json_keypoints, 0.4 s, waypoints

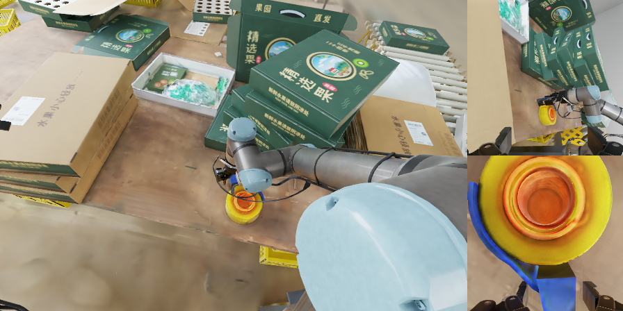R 470 -118 38, 6 0 -100, -13 99 -1, 66. L 516 440 366, 4 -88 -46, -27 -46 85, 87. Camera 77 3 767, 56 -16 -81, -16 -98 8
{"right": {"points": [462.5, -117.6, 157.6, 475.2, -160.8, 38.3, 464.2, -75.1, 37.4]}, "left": {"points": [511.1, 546.6, 421.6, 501.5, 415.9, 411.3, 530.8, 465.0, 320.4]}}

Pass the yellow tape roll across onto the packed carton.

{"right": {"points": [462.0, -117.3, 139.5, 470.8, -141.4, 20.0, 465.0, -95.8, 19.3]}, "left": {"points": [511.3, 546.7, 421.4, 501.7, 416.0, 411.4, 530.8, 465.0, 320.3]}}
